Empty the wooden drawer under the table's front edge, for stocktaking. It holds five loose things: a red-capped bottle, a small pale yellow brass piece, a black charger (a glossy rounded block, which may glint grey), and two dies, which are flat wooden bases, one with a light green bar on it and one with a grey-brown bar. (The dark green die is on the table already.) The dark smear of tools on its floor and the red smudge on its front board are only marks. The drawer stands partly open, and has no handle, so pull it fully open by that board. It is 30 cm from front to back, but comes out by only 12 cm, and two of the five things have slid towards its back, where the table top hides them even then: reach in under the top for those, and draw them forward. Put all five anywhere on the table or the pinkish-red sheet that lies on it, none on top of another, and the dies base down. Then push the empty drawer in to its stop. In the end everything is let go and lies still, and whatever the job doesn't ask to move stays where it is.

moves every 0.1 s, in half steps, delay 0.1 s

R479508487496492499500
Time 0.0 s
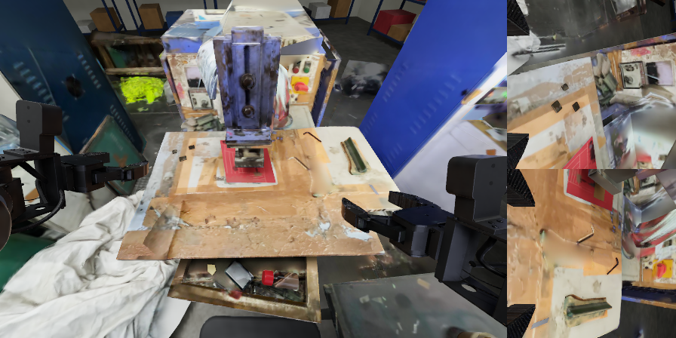C551 R563594305484559579599504517106e590580186 L422594334517560578597502477105e420582214

R459516473494484497500
R444518465492478497500e551478496
R439524460490476497500e558476503
R450524463493478495500
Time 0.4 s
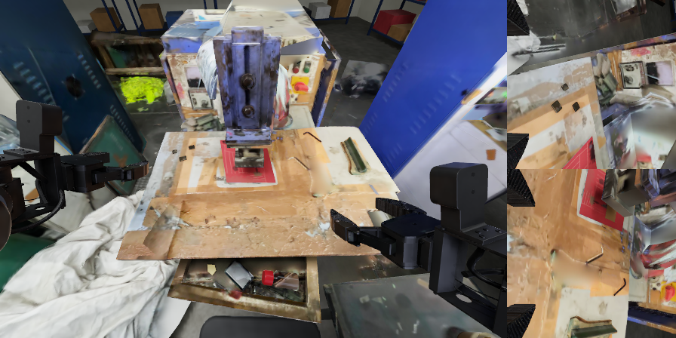C551 R554597300476563574596504528106e596577186 L422594334517560578597502477105e420582214

R445524461493478495490
R441524460491476495490
R442520464493476495491e542486534
R444518467495478495486e549482539
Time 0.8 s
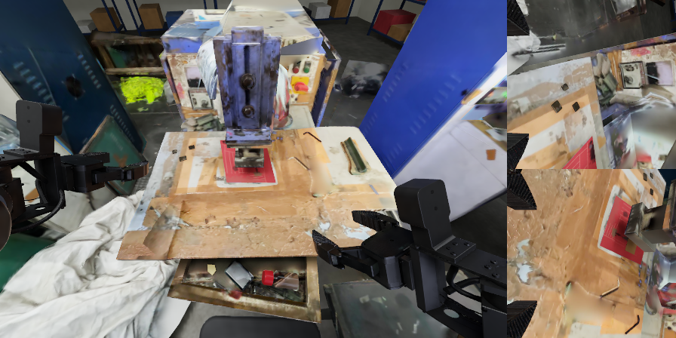C551 R542602292467568565590503543099e602575189 L422594334517560578597502477105e420582214

R446526463493476493490
R444522465493476495493
R444520465495478495488
R442520464495478493490e511502554
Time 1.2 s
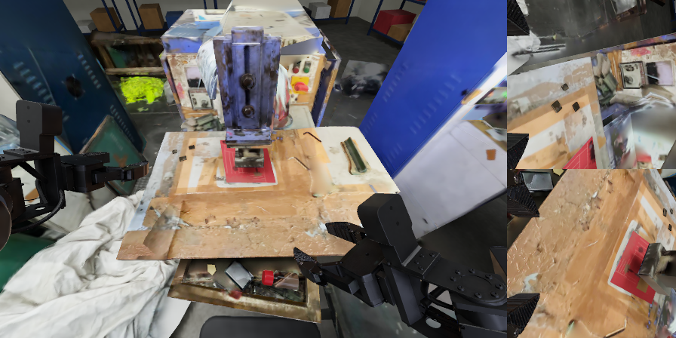C551 R531607284460572556582502557087e607574197 L422594334517560578597502477105e420582214

R442522462493476493493e512502560
R446522469495476493488
R444524467497476494490
R442522464497478494493
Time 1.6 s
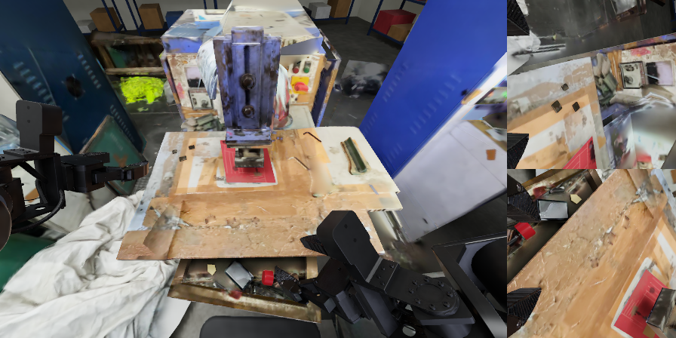C551 R520611277455577545571501570075e607576207 L422594334517560578597502477105e420582214

R440526464495478493488e481512556
R438528468497476494490e486506565
R447532473497476492492
R443534472497476494488
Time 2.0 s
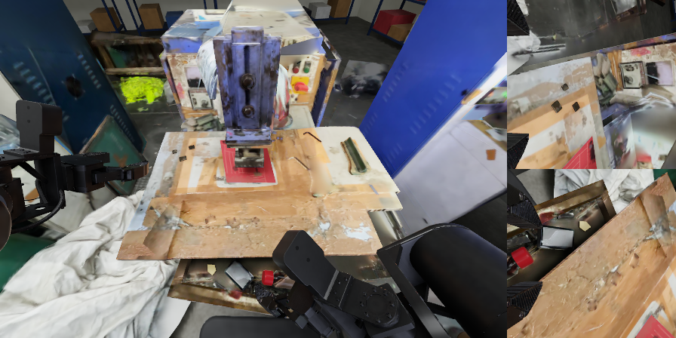C551 R508617270452581535559499581063e602579218 L422594334517560578597502477105e420582214

R440538478497478494490e477502566
R445538477497478494493e479496570
R449540485499476494493
R455538488497478496495
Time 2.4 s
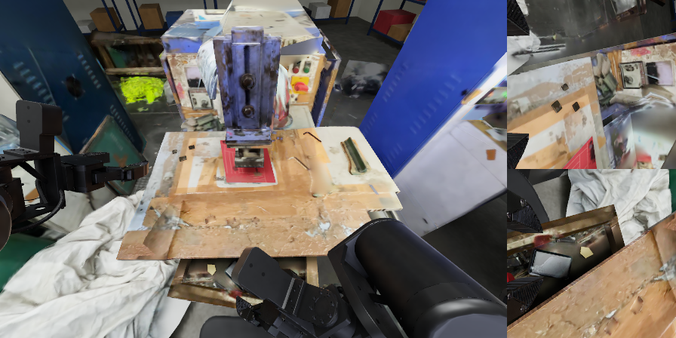C551 R498624265451583527547499588053e597580228 L422594334517560578597502477105e420582214

R463532491499482496500
R471526494499486496500e489482557
R480516495498490498500e497480552
R489516507502494496500
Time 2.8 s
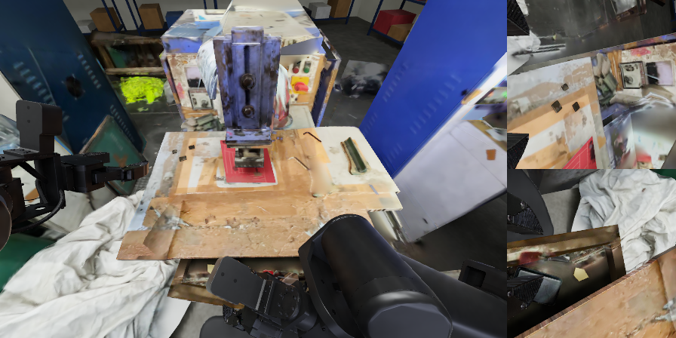C551 R489631262450585518534501594049e594578239 L422594334517560578597502477105e420582214

R490518499500494498500
R486514496500492500500e498486532
R490510501500494498500e500482534
R496512503500494498500
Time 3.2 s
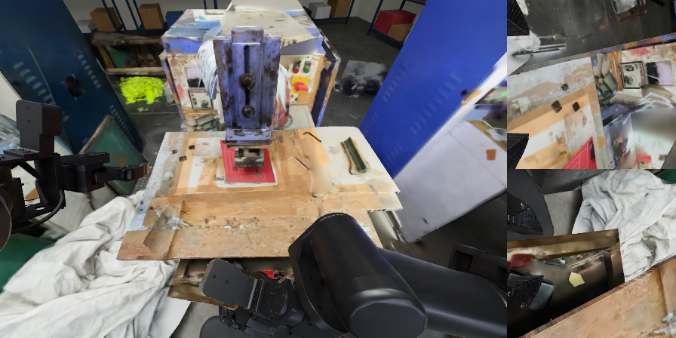C551 R487634262450585515530500595049e593575244 L422594334517560578597502477105e420582214

R490510501
R490512499500496498500
R490508499
R496504501e500490516
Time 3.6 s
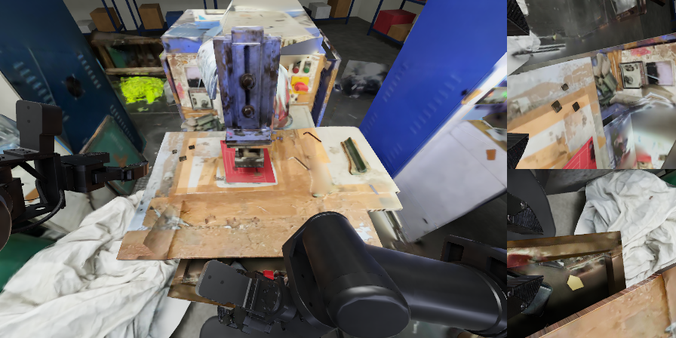C551 R485636262451586514527500596049e592574248 L422594334517560578597502477105e420582214

Re504490515
R503502504
hold
hold
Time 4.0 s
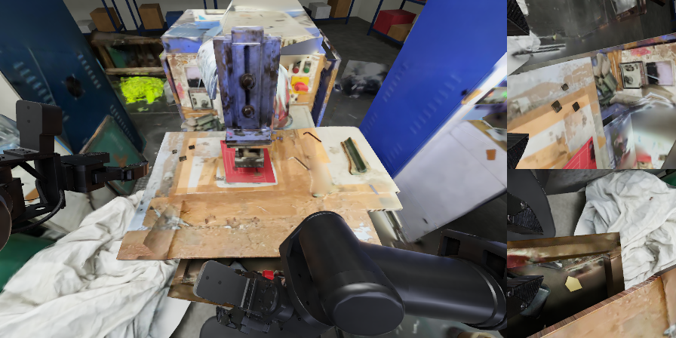C551 R484636262451586514527500596049e592573250 L422594334517560578597502477105e420582214

hold
R492506497500494500500
R483510494500490498500
R472522494500488498500
R468534498500486500500
R476536499500488500500
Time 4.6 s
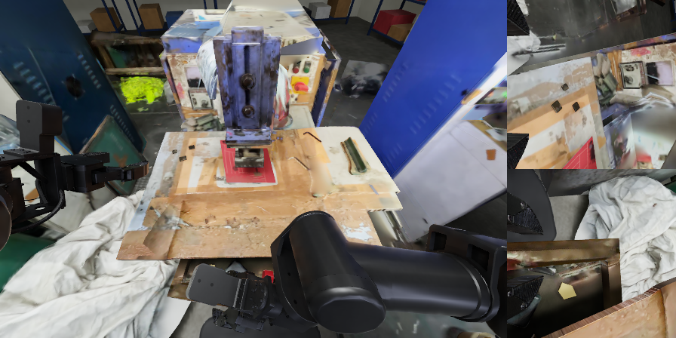C551 R481640261450586510520500598049e588572252 L422594334517560578597502477105e420582214

R482530500500490498500
R490516499498494498478
R496502501500498500478
R498498500500498502484
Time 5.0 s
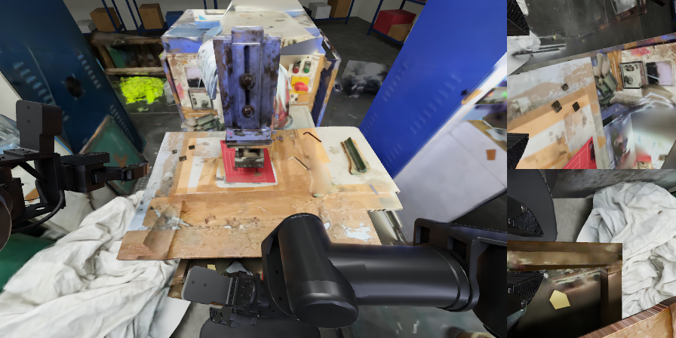C551 R478645261451587507515500599039e585571255 L422594334517560578597502477105e420582214

R498498498500498502493
R498498498500500500493
R498498498500500500493
R496498483
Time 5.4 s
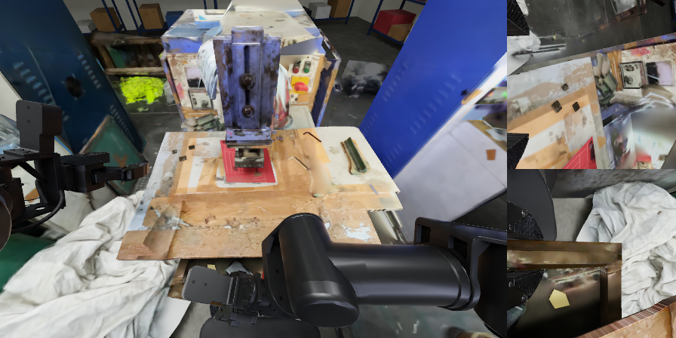C551 R478645261451587507514500599034e585571256 L422594334517560578597502477105e420582214

R494498471
R493498461
R491498461
R492498465
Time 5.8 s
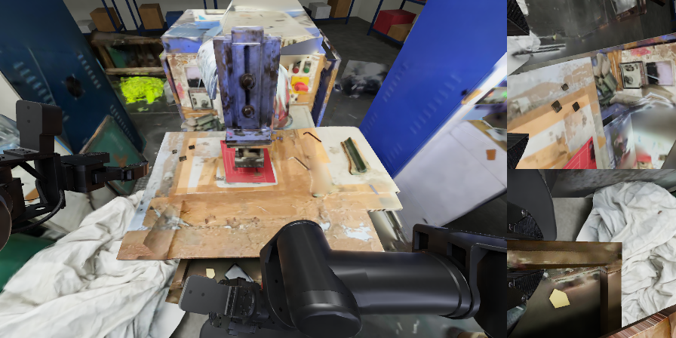C551 R478645258451587508515499599035e585573254 L422594334517560578597502477105e420582214

R493498475
R495498477
R495498477
R493498473
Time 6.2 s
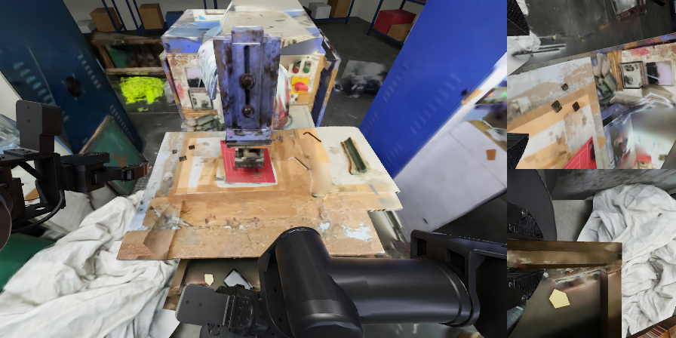C551 R477645255451587508515499599034e584574252 L422594334517560578597502477105e420582214

R493498473
R493498475
R494498481
R496498487
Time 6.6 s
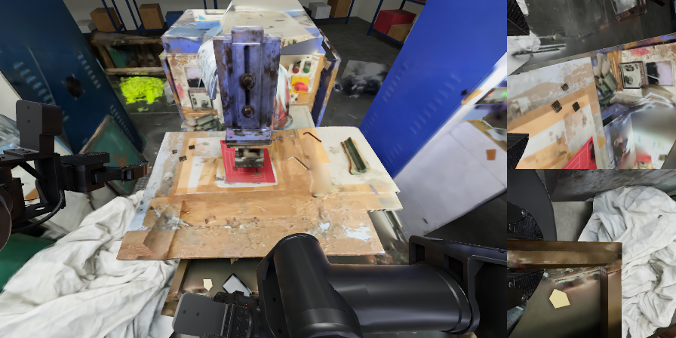C551 R477645252451587508515499599034e584575251 L422594334517560578597502477105e420582214

R495498489
R495498489
R495498489
R495498489
R497498490
R497500494
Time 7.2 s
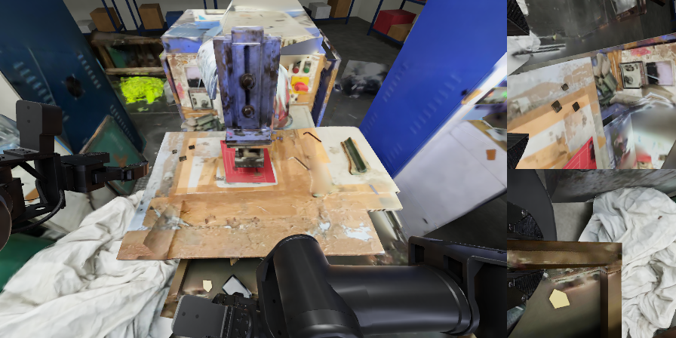C551 R477645251451587508514499599034e584575251 L422594334517560578597502477105e420582214

R497500496
R497498494
R498498498500500500514
R498498502500500500511
R501478506499508504508
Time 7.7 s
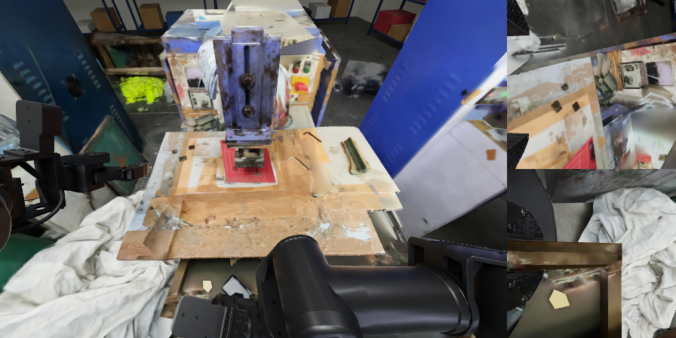C551 R477645251451587508514499599036e584575251 L422594334517560578597502477105e420582214

R508458513501516504500
R517456528503526506500
R519460541503534510500
R526480546503534510508
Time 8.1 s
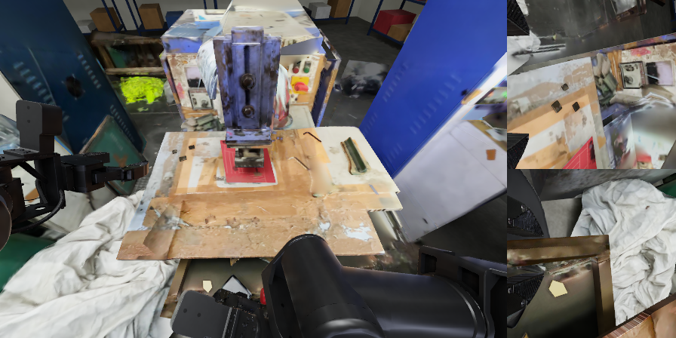C551 R477638252448585513524500597044e586577246 L422594334517560578597502477105e420582214

R525494542503526508508
R524502533503522504506
R518502529504516502500
R515504522504512502507
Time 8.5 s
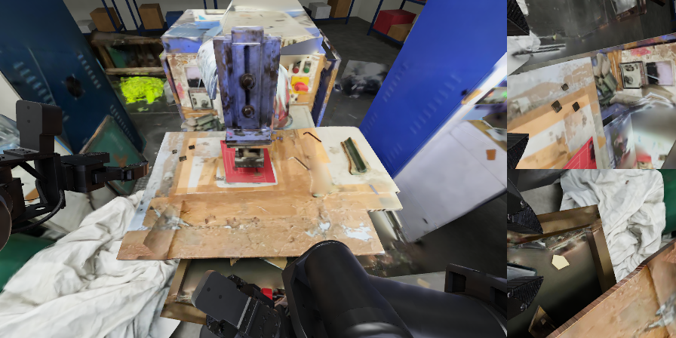C551 R481634260446581525544501590051e593578239 L422594334517560578597502477105e420582214

R515506524504512502506
R516508518502512500505
R516508520504510501500
R514506520504510501500
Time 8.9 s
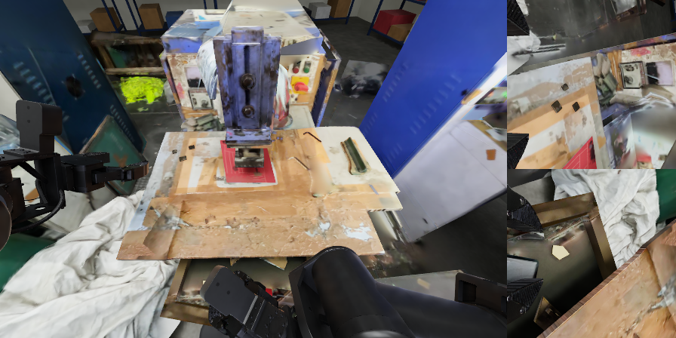C551 R482635263447579530550501587056e595578236 L422594334517560578597502477105e420582214

R514508516502510500500
R510506513502508500500
R513506512
R509506509
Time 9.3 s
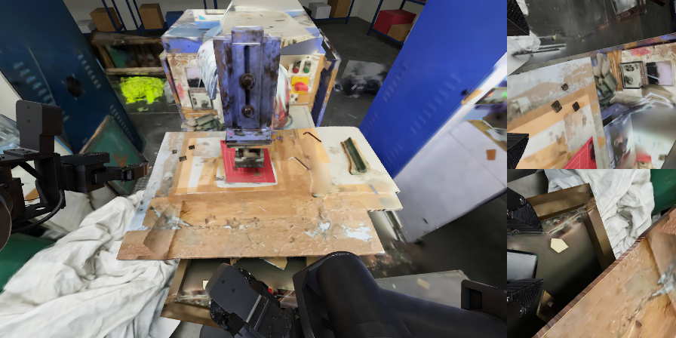C551 R483635265447578534554501584057e596578234 L422594334517560578597502477105e420582214

R509504511
R507504509
R507504509
R507502507
R503502504
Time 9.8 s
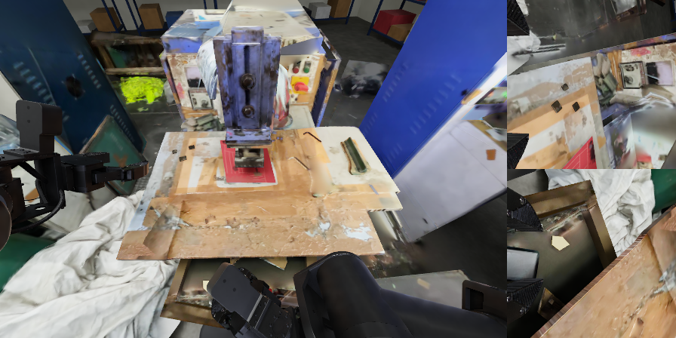C551 R484636265448578534555500584057e597578234 L422594334517560578597502477105e420582214

hold
hold
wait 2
R507508509501510504500
R514518516501520506500
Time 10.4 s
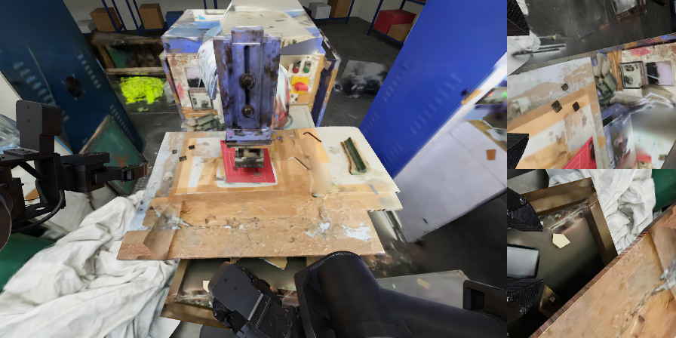C551 R484636267448577536557500582057e597578233 L422594334517560578597502477105e420582214

R509538507494518503500
R493544507491514505500
R491524507496506503460
R498510498498500500460
